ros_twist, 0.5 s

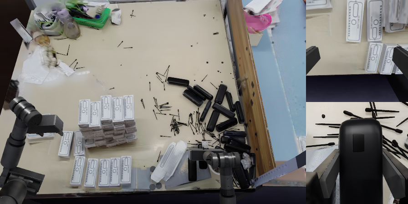R 425 -268 49, 41 -2 -91, -4 -100 1, 38. L 460 409 231, 3 -3 -100, 0 -100 3, 80. Camera 25 -41 1354, 46 1 -89, -2 -100 -1

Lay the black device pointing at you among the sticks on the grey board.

right_twist: {linear: {x: -0.001, y: 0.000, z: -0.009}, angular: {x: 0.00, y: 0.00, z: 0.00}}
right_gripper: {position: 0.031}
left_twist: {linear: {x: 0.000, y: 0.000, z: 0.000}, angular: {x: 0.00, y: 0.00, z: 0.00}}
left_gripper: {position: 0.080}
